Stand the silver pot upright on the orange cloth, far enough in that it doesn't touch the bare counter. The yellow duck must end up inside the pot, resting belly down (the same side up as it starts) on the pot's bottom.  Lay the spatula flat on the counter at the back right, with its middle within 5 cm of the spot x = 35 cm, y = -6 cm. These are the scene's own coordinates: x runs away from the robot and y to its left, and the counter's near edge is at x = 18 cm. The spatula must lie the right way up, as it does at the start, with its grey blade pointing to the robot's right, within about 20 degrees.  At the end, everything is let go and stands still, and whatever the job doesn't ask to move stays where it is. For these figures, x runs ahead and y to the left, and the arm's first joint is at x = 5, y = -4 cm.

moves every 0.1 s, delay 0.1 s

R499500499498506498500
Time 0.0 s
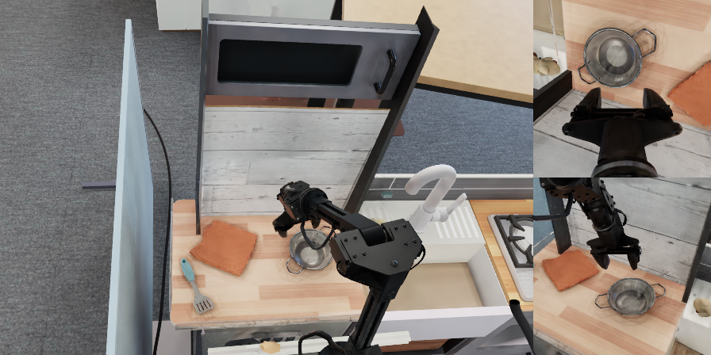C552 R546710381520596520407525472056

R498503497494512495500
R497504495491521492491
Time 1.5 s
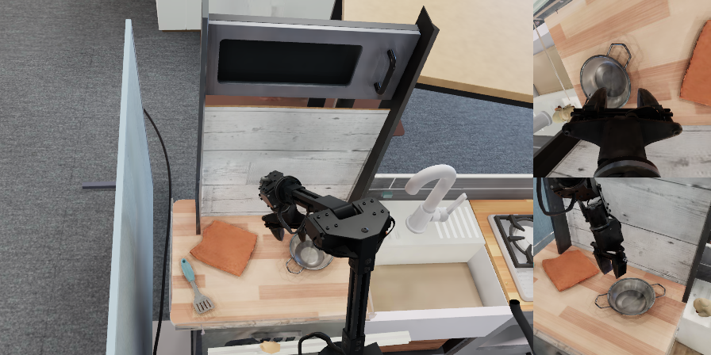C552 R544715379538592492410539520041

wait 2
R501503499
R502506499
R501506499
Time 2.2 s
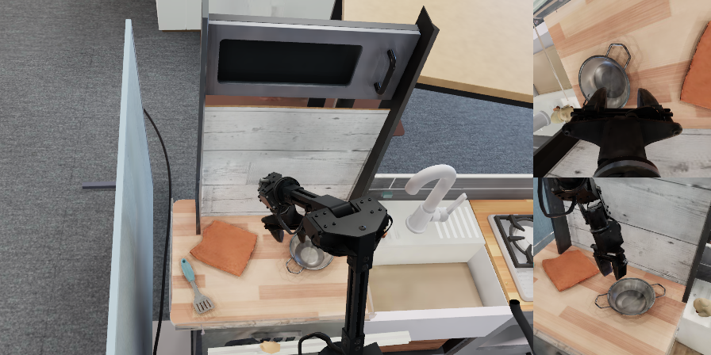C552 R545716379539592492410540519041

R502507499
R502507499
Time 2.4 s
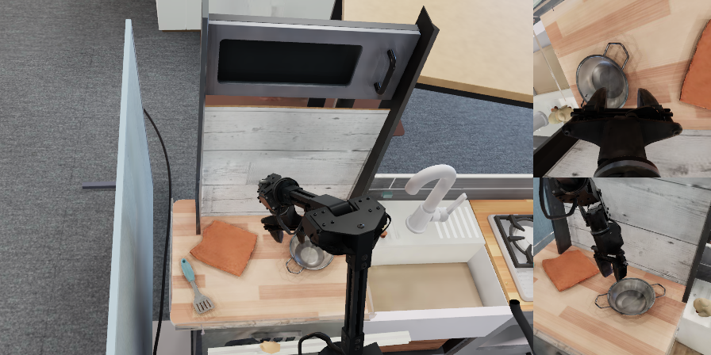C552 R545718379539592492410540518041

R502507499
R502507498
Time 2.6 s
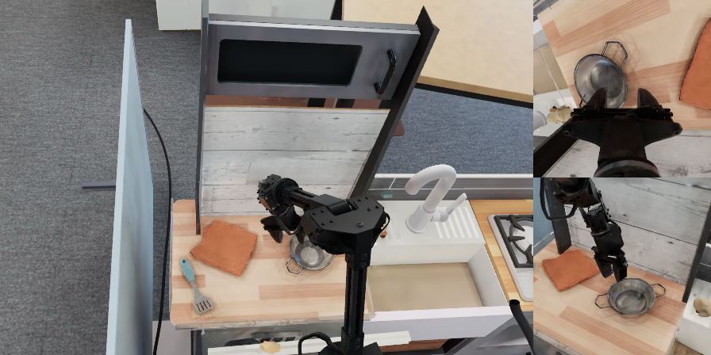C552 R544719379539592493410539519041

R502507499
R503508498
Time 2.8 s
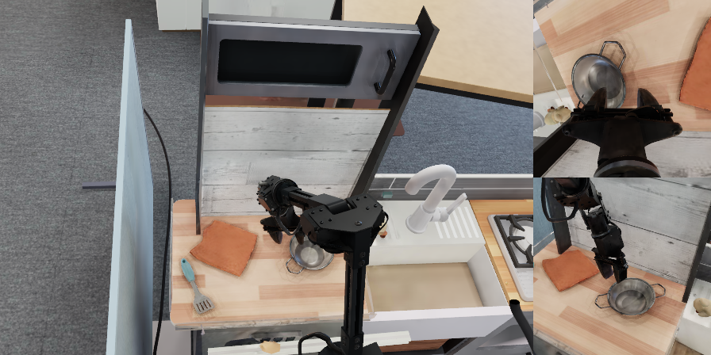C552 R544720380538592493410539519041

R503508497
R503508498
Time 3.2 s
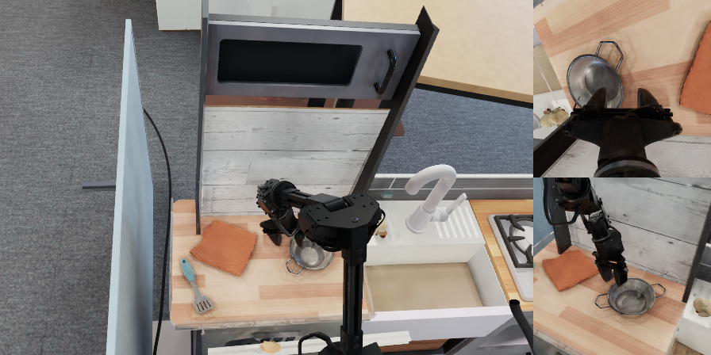C552 R545722380539592493410539518041

R503507497
R503508497
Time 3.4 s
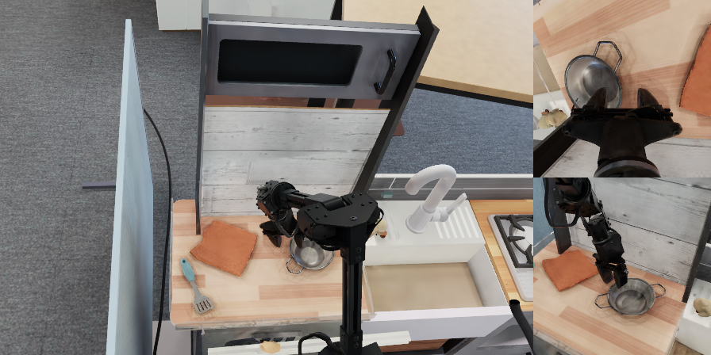C552 R545723380539592493410539518041

R503507497
R504508498
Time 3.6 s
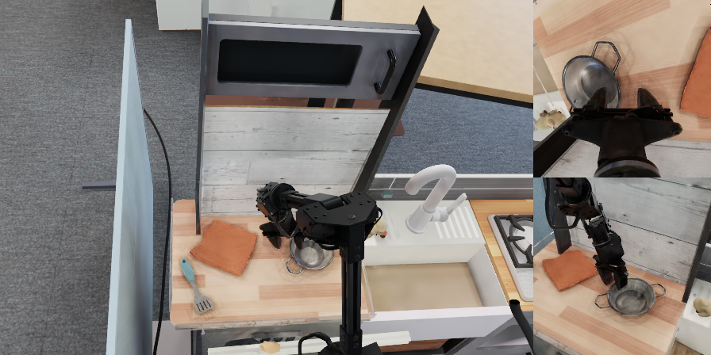C552 R545725379539592493410539518041

R504509498
R503507498
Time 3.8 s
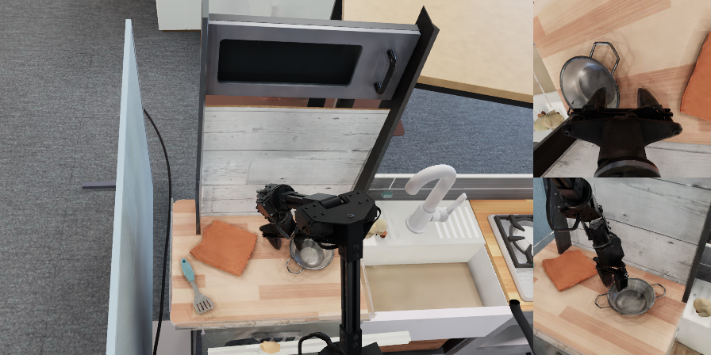C552 R545726379539592494410539518041

R503507497
R504509497
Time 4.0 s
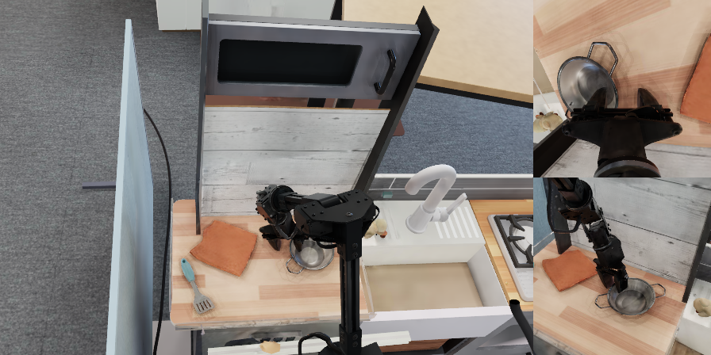C552 R545726379539592493410539518041

R500500500
R500500500500500500500
R501502499
R502502498
R501499499500501500483
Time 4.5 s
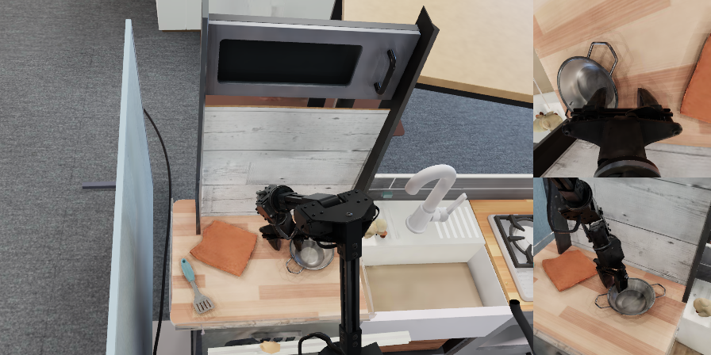C552 R545726380539592494410539518041

R501497499500501500483
R501497499500500500466
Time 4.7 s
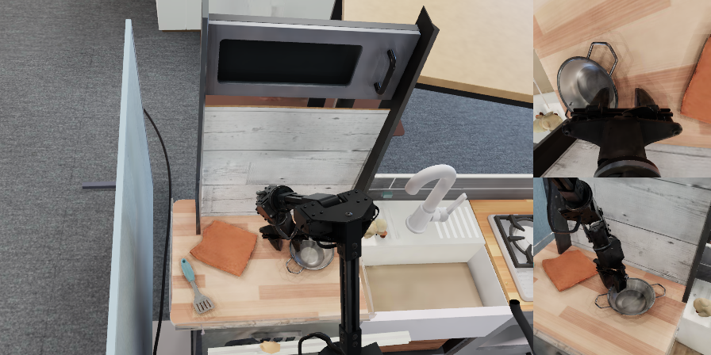C552 R545726379539592494410539518026

R500498499500500500475
R500499499500501500488
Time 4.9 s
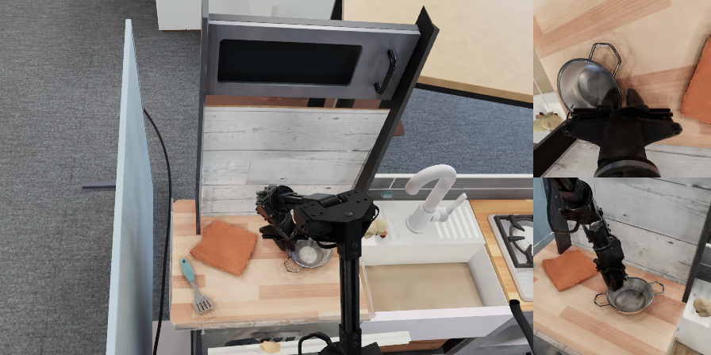C552 R545726380540592494410540518005

hold
hold
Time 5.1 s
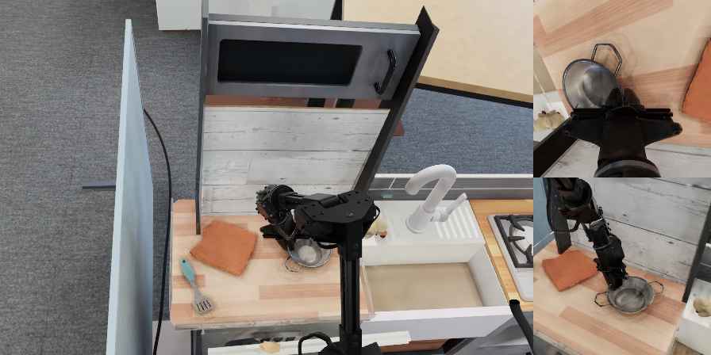C552 R545726379540592494410540517005

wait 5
R500488499
R500475500
R488468497499493500496
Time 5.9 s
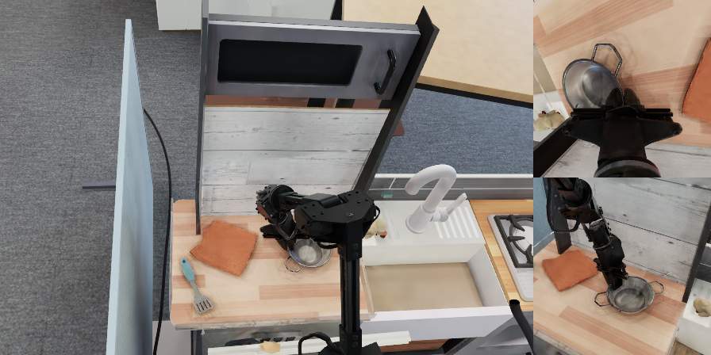C552 R545723379540591493411541518005

R474463496499485500496
R456475492500477500496
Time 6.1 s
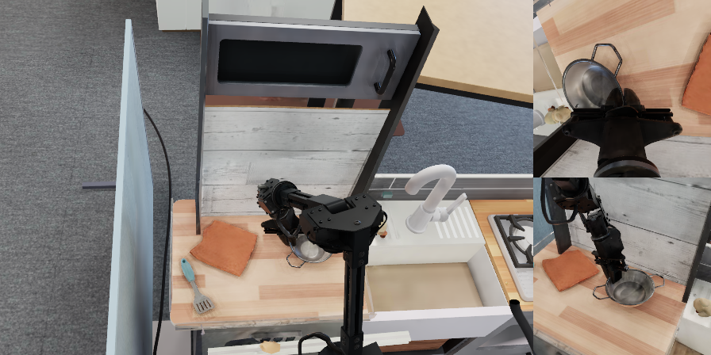C552 R543717378541591495410542511005

R442489489500471501496
R437496488499467501496
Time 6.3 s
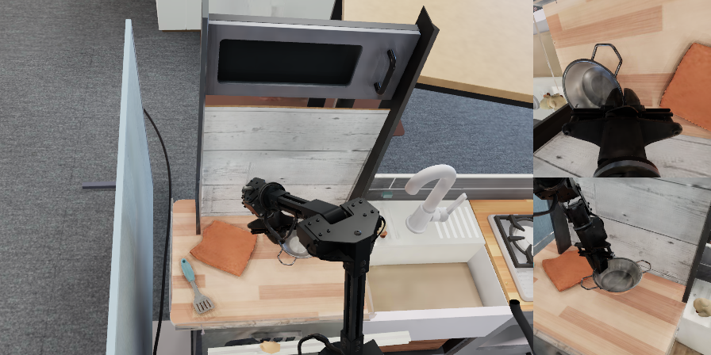C552 R532715376541591502409541493005

R437498489500467500496
R442503490501468500496
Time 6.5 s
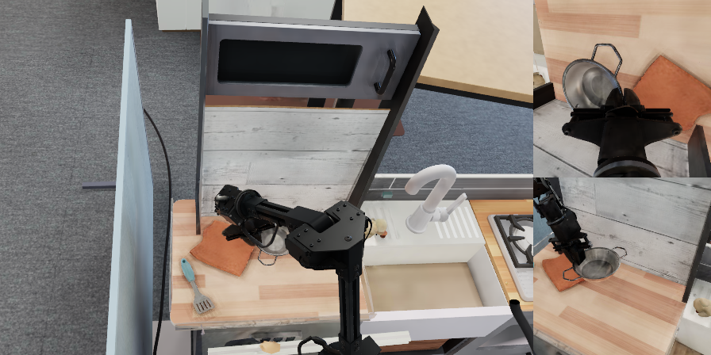C552 R520713374537592512412539474005

R445507490500469500496
R466520493500481499496
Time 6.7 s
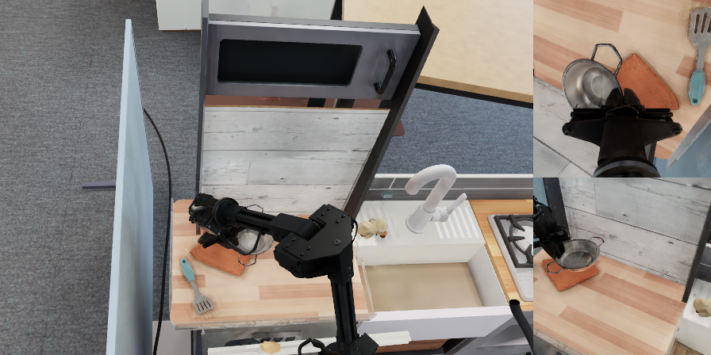C552 R509715371535592518419539456005

R482528498501493500496
R495525499
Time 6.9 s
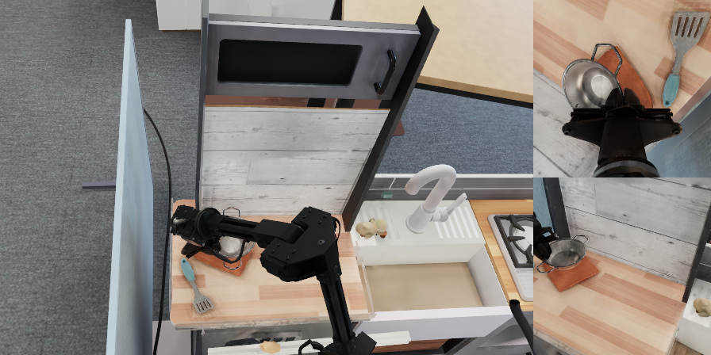C552 R505720369533592521423539449005

R498517502
R499507502500499500522
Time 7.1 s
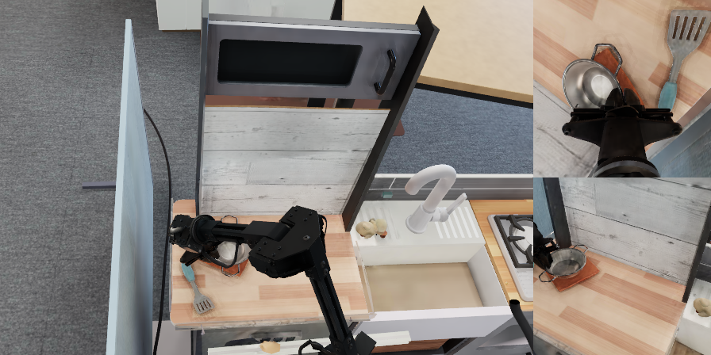C552 R505724369534592520423540450005

R498501502501499500522
R498499503501500500517
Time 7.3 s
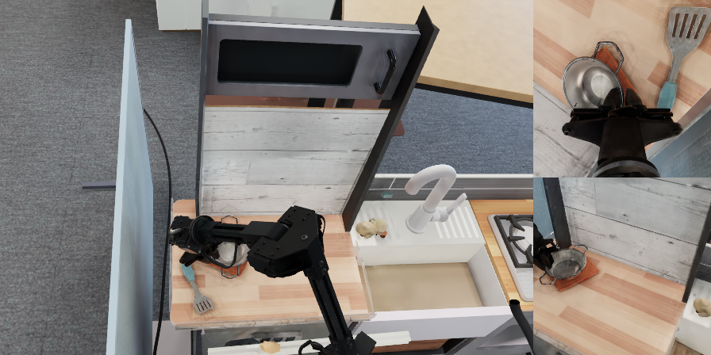C552 R505724370533592521423539449023

R499500502
R499500502
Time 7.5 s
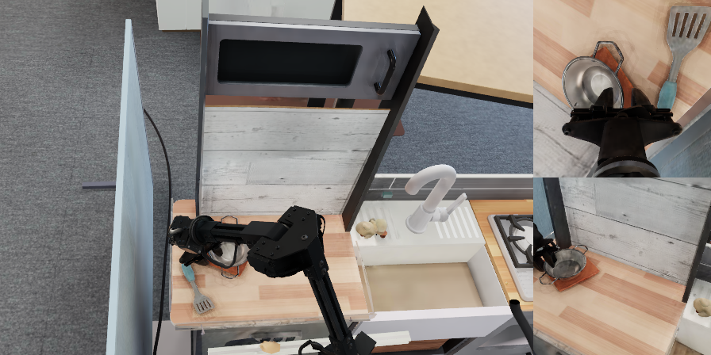C552 R505724370533592521423539449026

hold
hold
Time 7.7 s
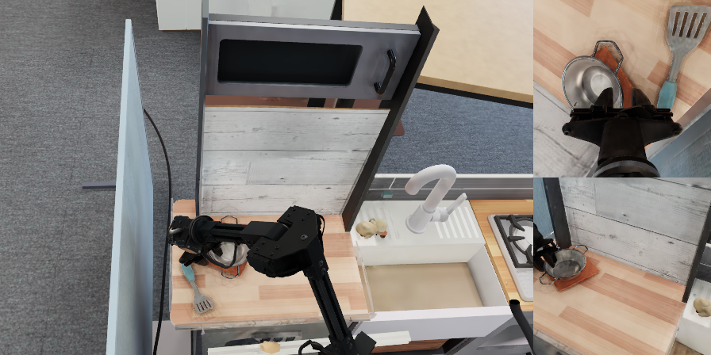C552 R505724370533592521423540449026

hold
hold
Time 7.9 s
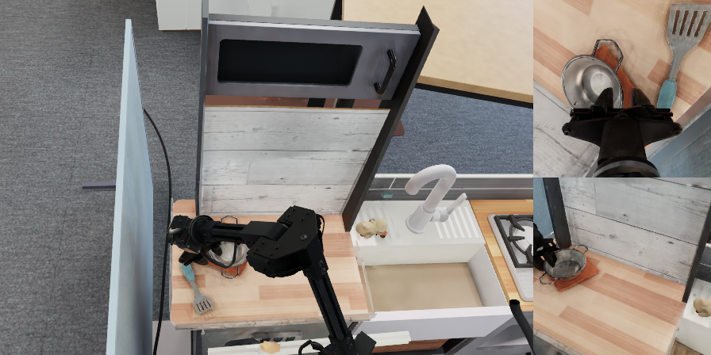C552 R504724370533592521423540450026

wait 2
R496488497
R491475494
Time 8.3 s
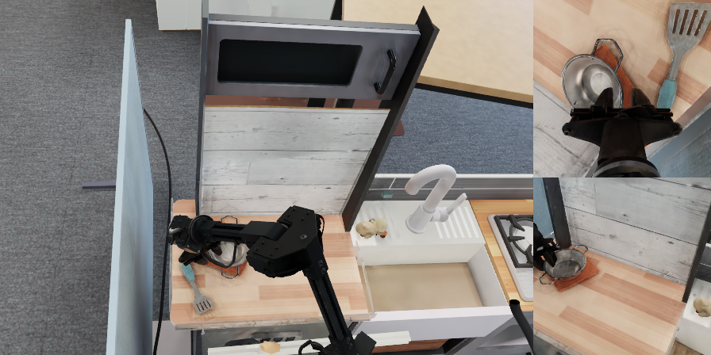C552 R504724370534592521423540450026

R499466493500506503500
R506463491500512506500
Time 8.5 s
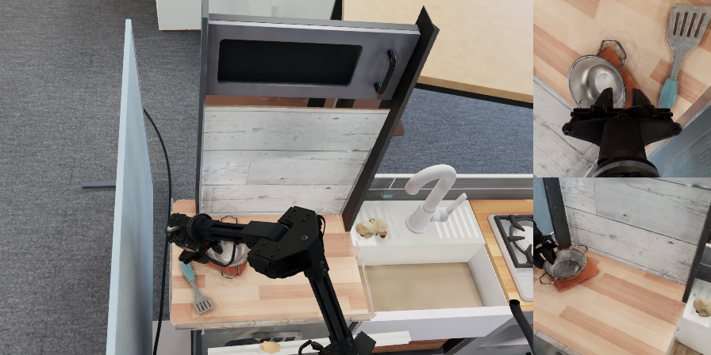C552 R504719369535591521422541452026

R529475495500523509506
R548490498500531511506
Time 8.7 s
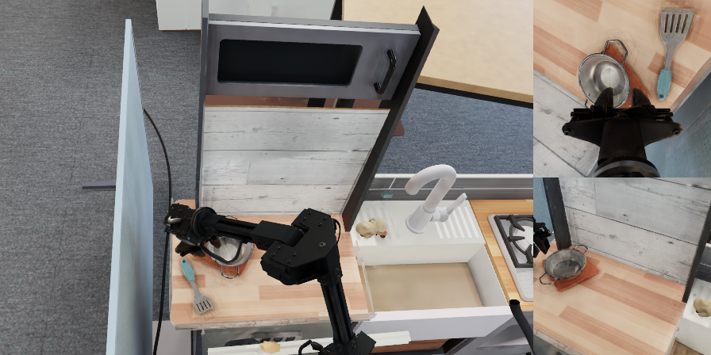C552 R506712368531593518415536462028

R560498501499535512507
R559497502500535512505
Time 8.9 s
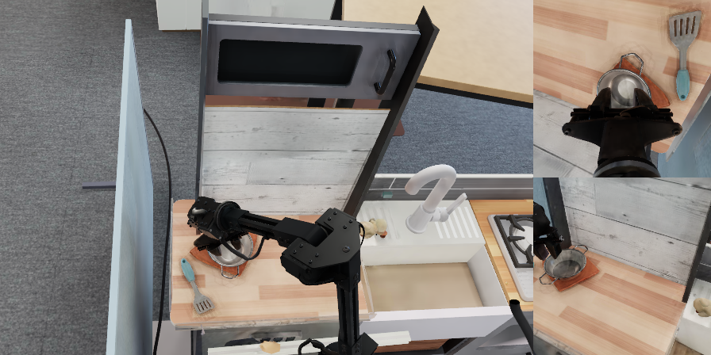C552 R518712369527596510406529484033

R557497501500534512507
R557498501500535512505
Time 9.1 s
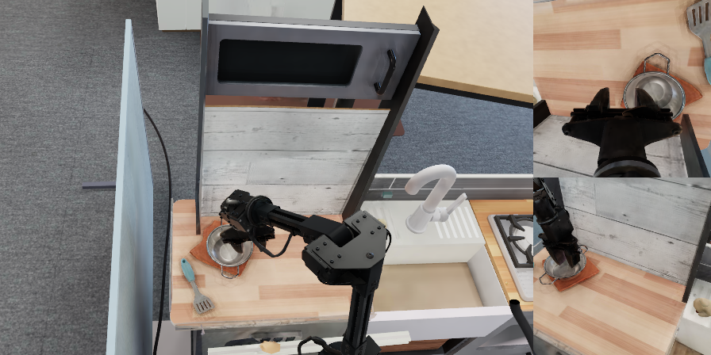C552 R529711369521598505402521506037

R557498501502535512506
R557499502503535511500
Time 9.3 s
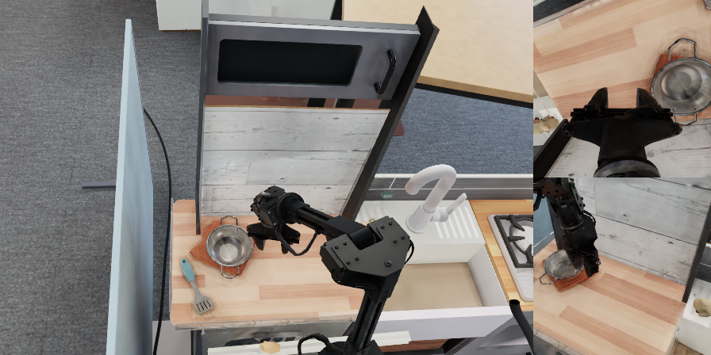C552 R540711370514599502405513529041

R558500502507535508506
R559501503510535506500
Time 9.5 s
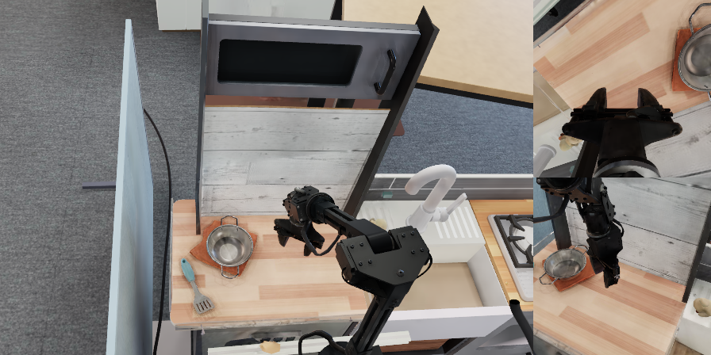C552 R551711372509600504414506551044

R558501503512535505506
R558503503512535504500
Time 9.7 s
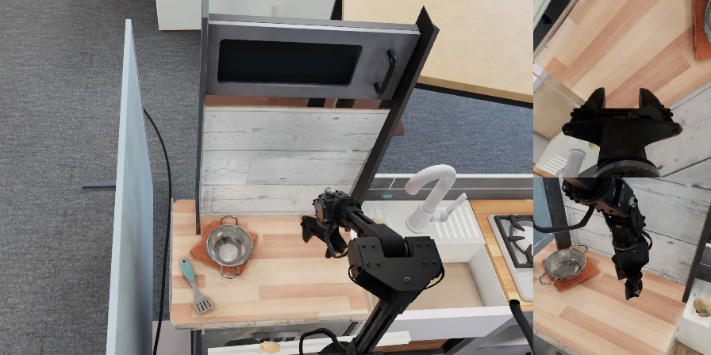C552 R562711373507599511428498569047

R557504502512535504506
R556504503511535505500
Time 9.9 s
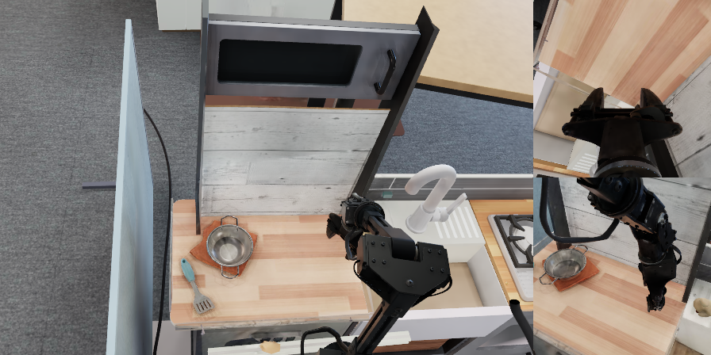C552 R574711375508598519446489583051

R548507509511533505506
R541509516511531504500
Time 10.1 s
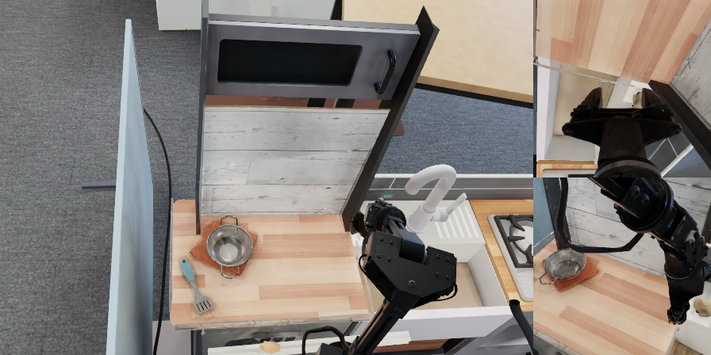C552 R584711376510597524467480592054

R528515526507522502500
R519518534504514500500
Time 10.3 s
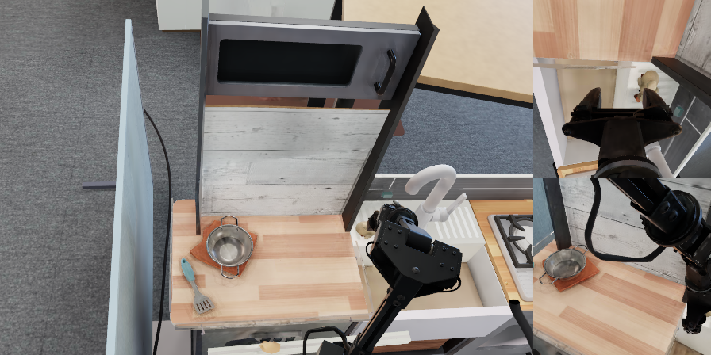C552 R590714381513595528486474595056

R509516530502507499500
R502512523502503499500
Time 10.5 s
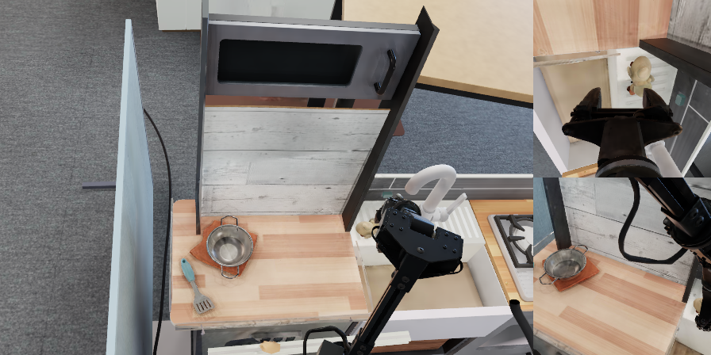C552 R593717387515595528493473596056

R498506513
R498502505
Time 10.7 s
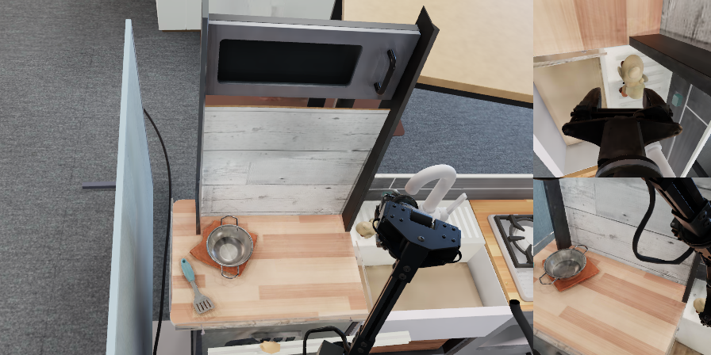C552 R593718390516594529493472596056

hold
hold
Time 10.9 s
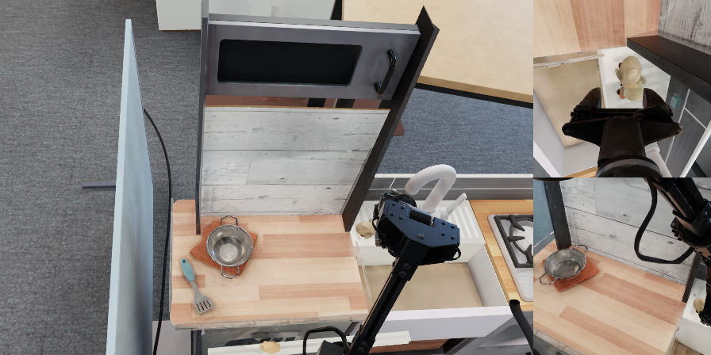C552 R593719390516594529493472596056

hold
R499501504
R499504505499500500500
R498506506
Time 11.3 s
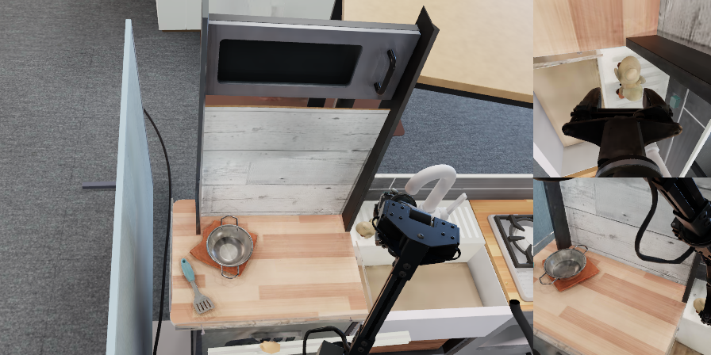C552 R593719391516594529493471596056

R498505503
R498505503498500500500
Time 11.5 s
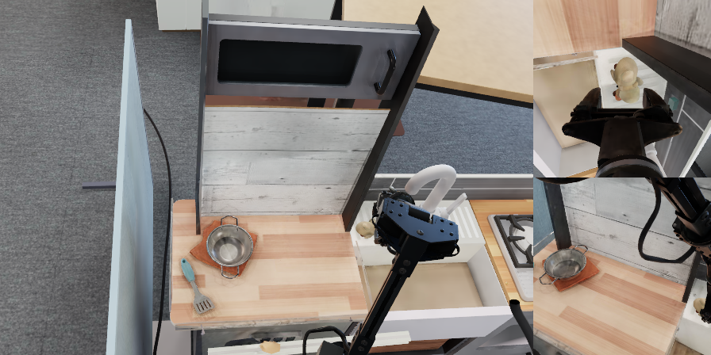C552 R592720392516594529493472596056

R499505504
R499506504498500500500
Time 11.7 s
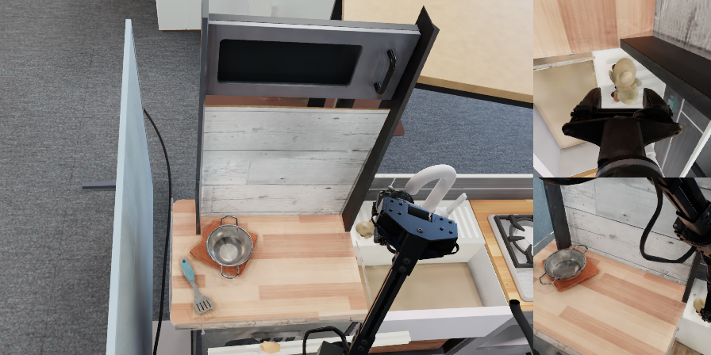C552 R592720393517594529493472596056

R499507503497500501500
R499507503497500501500
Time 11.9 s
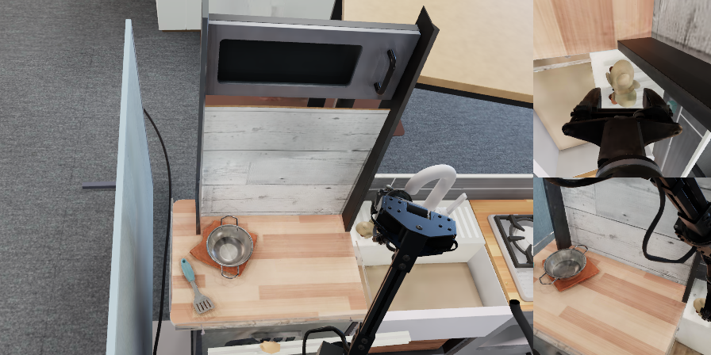C552 R592721394517595528493473596056

R499506503
R498507502497501500500
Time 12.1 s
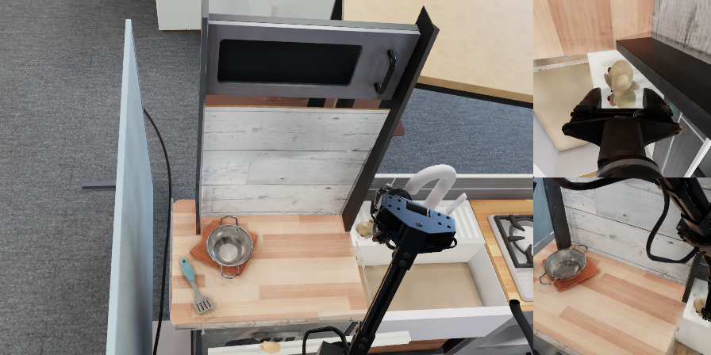C552 R593723395516595527493474596056

R498507502497501500500
R498506501
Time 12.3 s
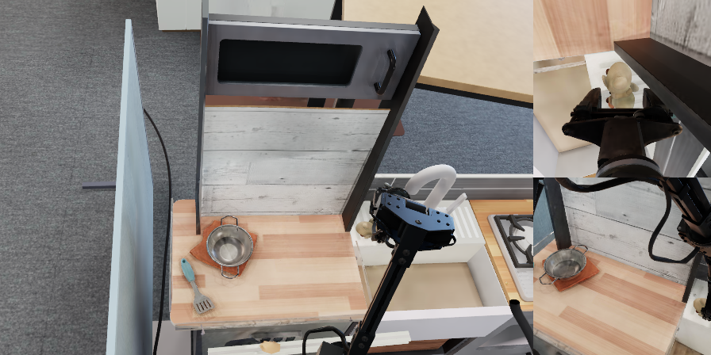C552 R592724396517595526494475597056

R500506501497500500500
R501507501
